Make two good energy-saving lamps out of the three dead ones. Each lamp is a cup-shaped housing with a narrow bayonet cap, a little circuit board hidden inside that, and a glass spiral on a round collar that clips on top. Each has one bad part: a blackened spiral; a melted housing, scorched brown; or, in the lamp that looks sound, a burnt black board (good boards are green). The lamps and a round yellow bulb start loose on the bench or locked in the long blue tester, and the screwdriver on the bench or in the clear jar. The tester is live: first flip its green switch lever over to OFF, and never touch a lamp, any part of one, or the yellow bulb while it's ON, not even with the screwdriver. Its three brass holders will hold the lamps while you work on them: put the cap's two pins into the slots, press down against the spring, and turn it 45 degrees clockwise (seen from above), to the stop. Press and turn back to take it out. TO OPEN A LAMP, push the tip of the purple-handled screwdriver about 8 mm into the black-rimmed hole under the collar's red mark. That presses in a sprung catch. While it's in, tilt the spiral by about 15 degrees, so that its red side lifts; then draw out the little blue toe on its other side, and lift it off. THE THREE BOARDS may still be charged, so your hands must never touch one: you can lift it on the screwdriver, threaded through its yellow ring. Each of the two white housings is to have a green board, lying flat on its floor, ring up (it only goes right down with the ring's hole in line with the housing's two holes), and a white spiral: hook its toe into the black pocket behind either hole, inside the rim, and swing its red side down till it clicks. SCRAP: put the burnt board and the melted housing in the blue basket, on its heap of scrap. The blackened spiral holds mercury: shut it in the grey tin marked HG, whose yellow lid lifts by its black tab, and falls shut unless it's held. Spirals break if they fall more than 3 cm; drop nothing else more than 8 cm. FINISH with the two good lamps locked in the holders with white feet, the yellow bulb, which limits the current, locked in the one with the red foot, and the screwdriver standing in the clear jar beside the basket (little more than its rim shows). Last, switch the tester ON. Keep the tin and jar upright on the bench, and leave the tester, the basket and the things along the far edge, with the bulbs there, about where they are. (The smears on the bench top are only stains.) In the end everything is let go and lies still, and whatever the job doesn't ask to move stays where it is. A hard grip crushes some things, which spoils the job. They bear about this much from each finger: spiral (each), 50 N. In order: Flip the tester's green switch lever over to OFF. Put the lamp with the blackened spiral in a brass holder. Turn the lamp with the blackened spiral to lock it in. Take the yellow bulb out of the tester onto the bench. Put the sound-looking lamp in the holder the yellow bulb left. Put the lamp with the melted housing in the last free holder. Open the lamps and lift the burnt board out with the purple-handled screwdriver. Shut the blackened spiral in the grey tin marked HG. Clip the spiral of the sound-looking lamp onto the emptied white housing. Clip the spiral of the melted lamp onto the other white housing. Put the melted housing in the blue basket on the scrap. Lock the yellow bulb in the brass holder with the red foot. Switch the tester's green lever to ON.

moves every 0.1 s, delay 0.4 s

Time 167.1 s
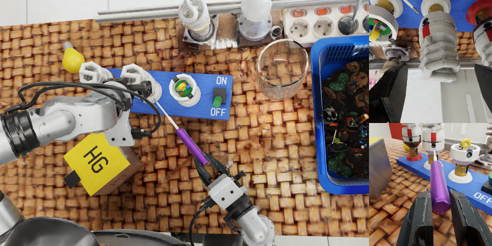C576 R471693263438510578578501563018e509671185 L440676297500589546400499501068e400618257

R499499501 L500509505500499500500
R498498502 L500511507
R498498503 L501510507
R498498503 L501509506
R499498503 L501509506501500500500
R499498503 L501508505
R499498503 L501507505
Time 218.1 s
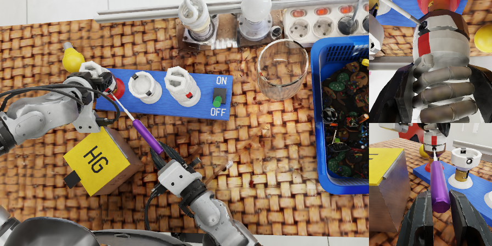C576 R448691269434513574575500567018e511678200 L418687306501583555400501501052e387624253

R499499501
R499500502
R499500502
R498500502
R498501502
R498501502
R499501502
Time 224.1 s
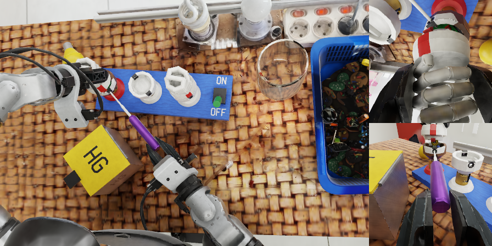C576 R446691271434513574575499566018e509680202 L418683305516592536401517500052e389622254

L498495505
L498496505
L498496504
L499497503
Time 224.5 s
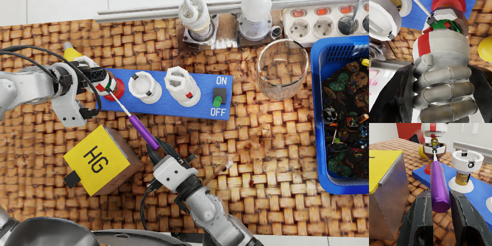C576 R446691271434513574575499566018e509680202 L418681305515592536401517500052e389622253

L499498502
hold
hold
hold
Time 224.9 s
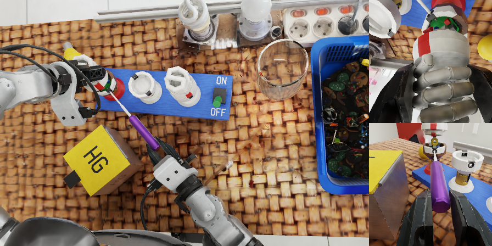C576 R446691271434513574575499566018e509680202 L418680306515592537401517500052e389622253

R501500499 L496495501501500501490
R502500498 L492490501503499503490
R503500497 L489488500504499504490
R503499496 L488489498503500504490
R504499496 L489490498503500504490
R504499496 L488490498503500504490
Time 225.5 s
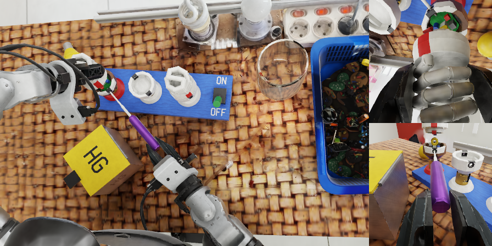C576 R446691271434513574575499566018e509680202 L417679306515591538401516499052e388621253

R503498497 L489491498503500504490
R503498497 L487493498502500504490
R503498497 L486495498501500504490
R503499497 L484495498501500504490
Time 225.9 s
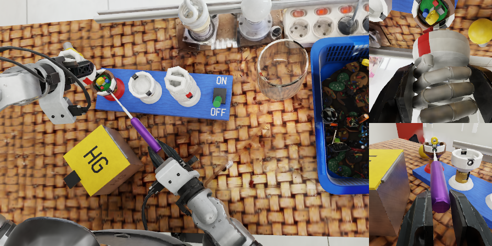C576 R447691269434513574575500566018e510679201 L413674307511589544401513499052e386619250

R503499497 L483495499502500504490
R503499497 L482495500502500504490
R503500497 L483495500502500504490
R503499497 L485495499502500504490
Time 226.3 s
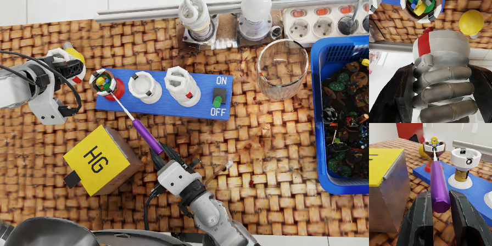C576 R448691268434513574575500566018e511678200 L410670307508588547400510499052e385618248

R503499497 L485495500502500503490
R502499498 L486497499501500503490
R501498500 L488498499
R500498500 L488497500501500503490
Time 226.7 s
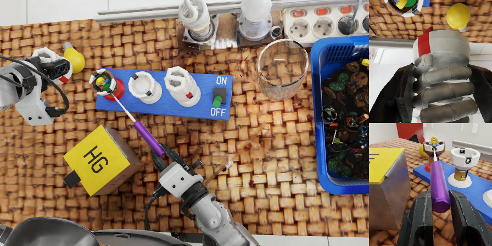C576 R449690268434513574575500566018e511677199 L404668307505587550400506498052e383618245

R500498500 L489497500
R500498500 L490498500501500502490
R500499501 L492499499501500502490
L493499499
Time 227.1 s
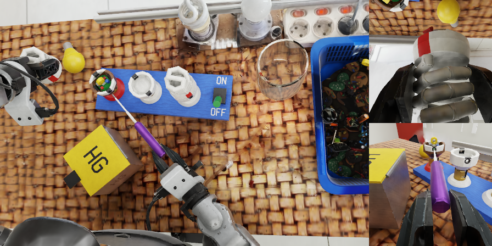C576 R450690267434513574575500566018e512677198 L399665307502585552400503498052e381618243

R500499501 L494499499
R500498501 L495500499500500502490
R500498502 L494500500
R501498502 L495500500
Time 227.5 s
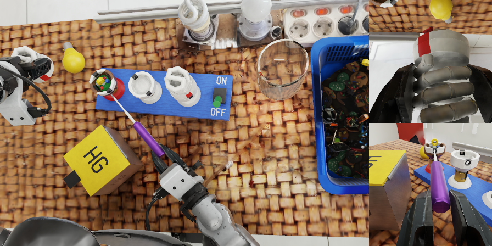C576 R449689267434512574575500566018e512677198 L396663307500584554400502497052e380618242

R501498502 L495500500500501502490
R500498502 L494500500
R500499502 L494500500
R500499501 L495499500500500502490
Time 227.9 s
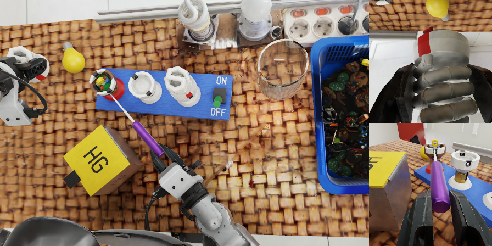C576 R449689267434513574575500567018e512677199 L394663307499584555400501497052e380618241

R500498501 L495499499
R500498502 L495499499
R500498502 L495500499500500502490
R500499502 L495500500
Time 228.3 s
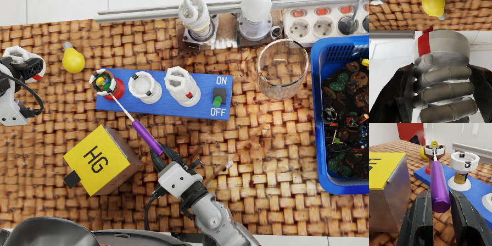C576 R449688268434513574575500567018e512677199 L393662307499583555400500498052e379618241

R500498501 L496500500
L498501500
hold
hold
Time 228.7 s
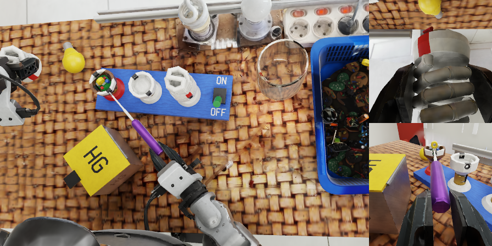C576 R449688268434513574575500567018e512677200 L391661307497583556400498497052e379618240

hold
R497500505
R494500509
R492502511
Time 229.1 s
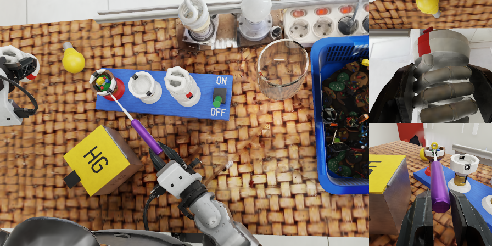C576 R449687268434513574575500567018e512678200 L390661307497583556400498497052e379618240

R491505510
R494505506
R497505502
R498503501
R497502503
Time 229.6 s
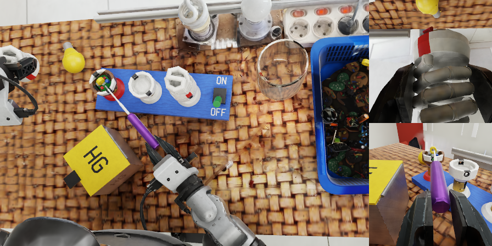C576 R447686271434512574575499567018e510679203 L390661307497583556400498497052e379618240

R495502504
R495502504
R495503504
R495503504
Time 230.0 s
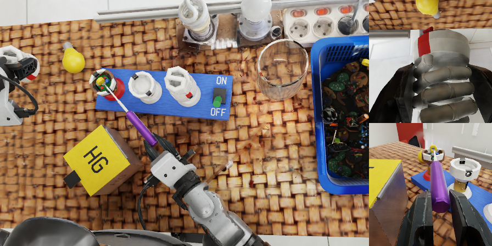C576 R446687273434513574575499567018e509681205 L390661307497583556400498498052e379618240

R493503507
R491503510
R489503512
R489504512
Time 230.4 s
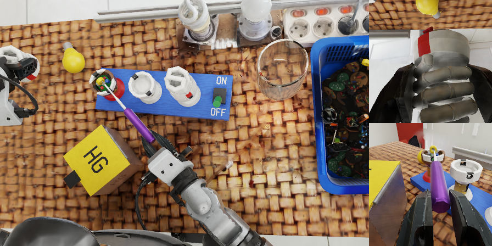C576 R445687274434513574575499567018e508681206 L390661307497583556400498498052e379618240

R492504507
R496504503
R499498500
R499492500
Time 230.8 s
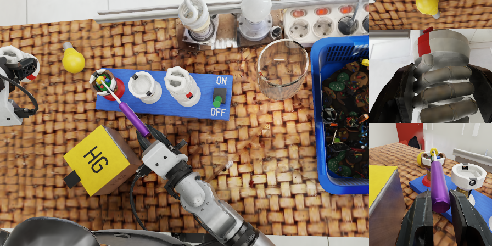C576 R442687278434512574575499567018e506684210 L390661307497583556400498498052e379618240

R499488500
R500486501
R500484501504500503490
R500481501507500506490
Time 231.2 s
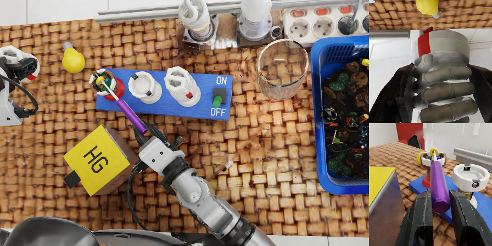C576 R440688279434513574575499566018e504684212 L390661307497583556400497498052e379618240

R500485501506501505490
R501493501504501502490
hold
hold
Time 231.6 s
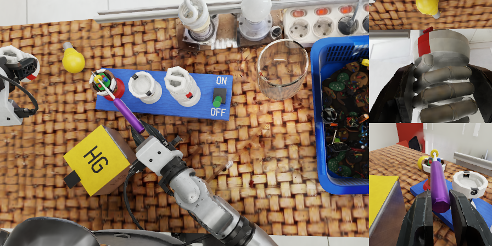C576 R440684279434513574575499567018e504684213 L390661307497583556400497498052e379618240

hold
hold
hold
hold
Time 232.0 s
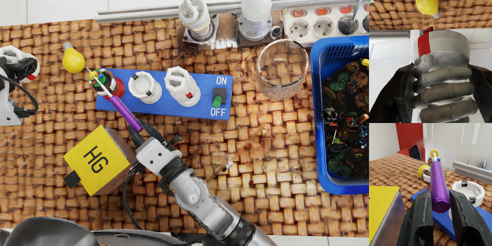C576 R440680279434506575575500566018e504684213 L390661307497583556400497498052e379618240

hold
R514500497499501500490
R528500495499502500490
R537497493499503500490
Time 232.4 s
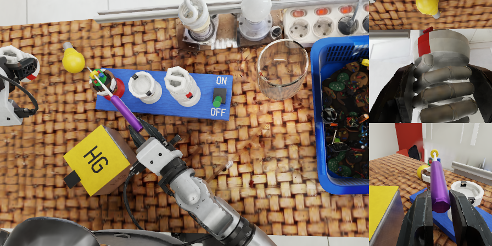C576 R440681279434506575575499566018e505684212 L390661307497583556400497498052e379618240

R535493494
R526493496500502501490
R522494498
R518496498
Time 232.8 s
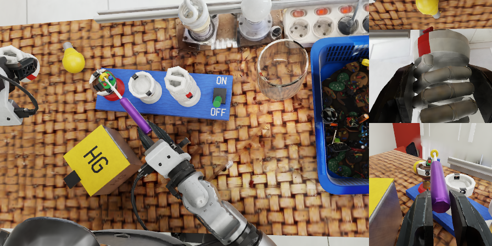C576 R444682278435508576576499565018e507683210 L390661307497583556400497498052e379618240

R517498498500501501490
R515499499
R512500499
R509503500
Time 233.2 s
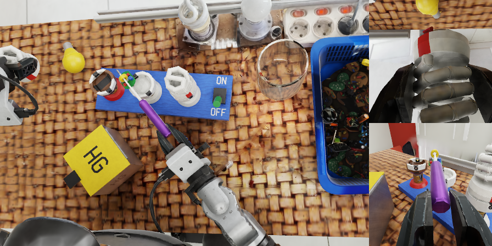C576 R455681276438509578578500563018e513678203 L390661307497583556400497498052e379618240

R505505500
R504508501
R503509500
R502507500
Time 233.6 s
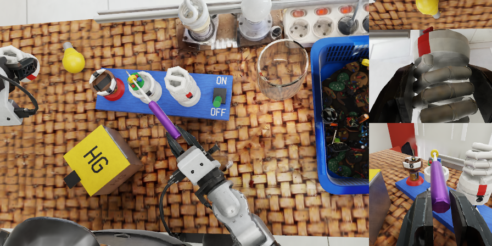C576 R459681275438508578578500562018e514675200 L390661307497583556400497498052e379618240

R501504500
hold
hold
hold
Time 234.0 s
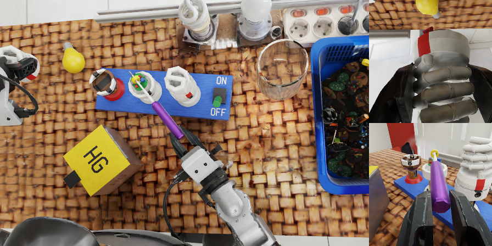C576 R460684275438508578578501562018e514675199 L390661307497583556400497498052e379618240

R502499499
R502498498
R502500498
R501502499
R501505500
R501508500
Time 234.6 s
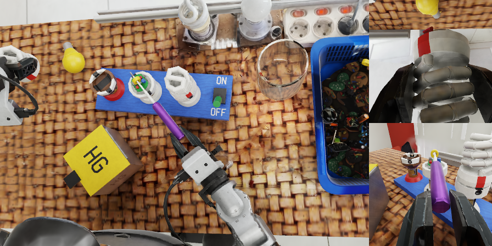C576 R461684275438509578578501562018e514675199 L390661307497583556400497498052e379618240

R500509499
R500509499
R501509500
R501509500
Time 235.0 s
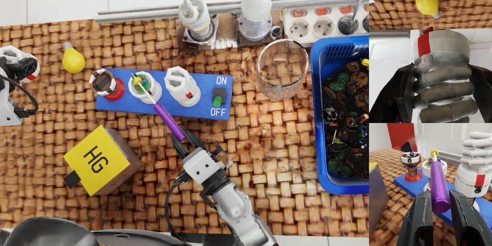C576 R461685275438508578578501562018e514675199 L390661307497583556400497498052e379618240

R500505500
R500502499
hold
hold
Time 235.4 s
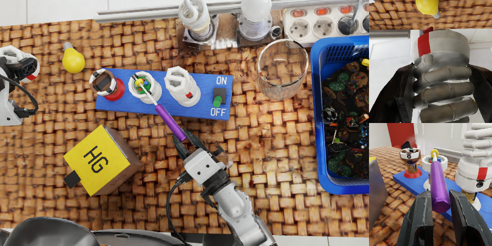C576 R461688275438508578578501562018e513676198 L390661307497583556400497498052e379618240

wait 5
R505501494
R510502488
R514502485
R515501485
R518501481
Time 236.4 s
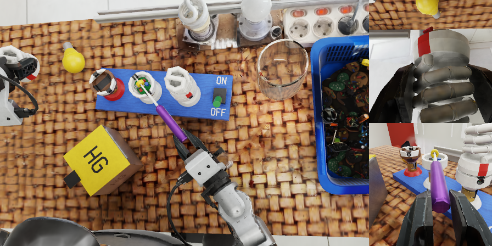C576 R461689274438508578578501562018e513676198 L390661307497583556400497498052e379618240

R520500477
R519477486505497497490
R517454496510493495490
R517437504512491493490
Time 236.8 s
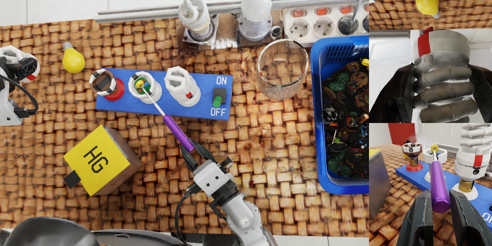C576 R465690269438509578578501562018e514671193 L390661307497583556400497498052e379618240

R519434506512492493490
R530444510508497489490
R539450515506501486490
R545464518503506484490
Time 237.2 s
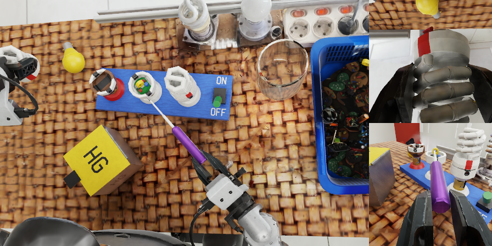C576 R472682263433509574574493567018e519661189 L390661307497583556400497498052e379618240

R545472519502509483490
R535484516501509487490
R536489515498510487490
R540493515497511486490
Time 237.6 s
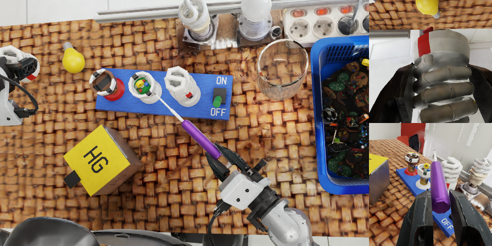C576 R481667265431515571568479571018e525644191 L390661307497583556400497498052e379618240

R535495512497510489490
R536495513498511488490
R540495514496512486490
R534496512497511489490
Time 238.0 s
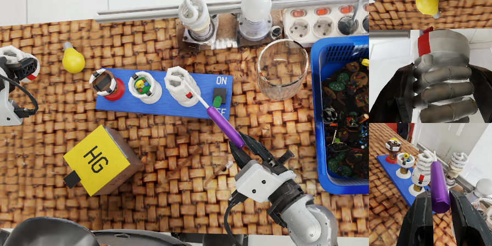C576 R492662269440527576569469565018e525637189 L390661307497583556400497498052e379618240

R535494512498511489490
R534494511498511490490
R537495511498511489490
R527494508499508492490
